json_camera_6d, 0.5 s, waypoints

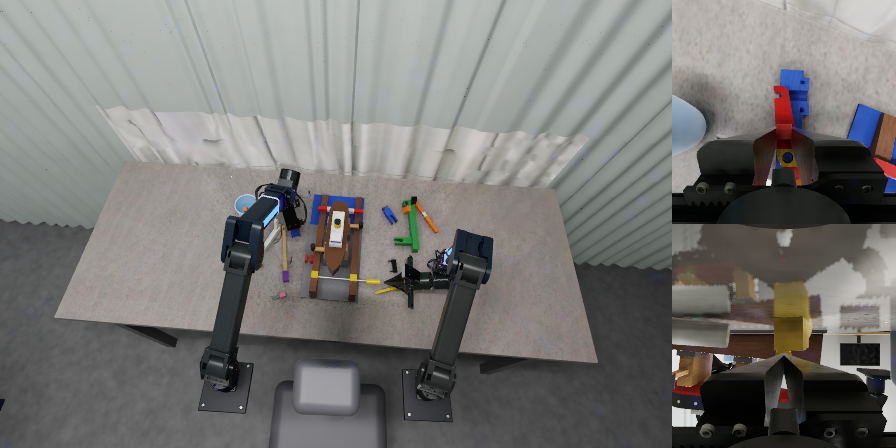R 170 193 1190, -93 10 35, -9 88 -47, 0. L -178 -78 1292, -11 2 99, 96 -27 11, 14. Camera 1173, 0 -47 -88
{"right": {"position": [0.170, 0.193, 1.190], "rotation": [0.351, 0.470, 0.810, -0.086, 0.877, -0.472], "gripper": 0.000}, "left": {"position": [-0.178, -0.078, 1.292], "rotation": [-0.271, -0.962, -0.015, 0.956, -0.271, 0.113], "gripper": 0.014}}

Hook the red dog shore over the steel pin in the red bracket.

{"right": {"position": [0.170, 0.193, 1.189], "rotation": [0.352, 0.469, 0.810, -0.085, 0.878, -0.471], "gripper": 0.000}, "left": {"position": [-0.221, 0.019, 1.182], "rotation": [-0.695, -0.710, -0.118, 0.639, -0.684, 0.351], "gripper": 0.000}}
